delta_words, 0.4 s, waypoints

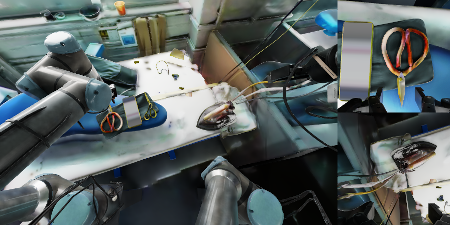R 368 348 303, -1 89 45, -100 0 -1, 87. L -294 550 343, 0 100 -1, -93 0 -38, 56. Camera 751, -1 88 47, 100 1 0

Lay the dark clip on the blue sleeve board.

R open 1 L right 113 down 11 away 111 cw 10 open 1
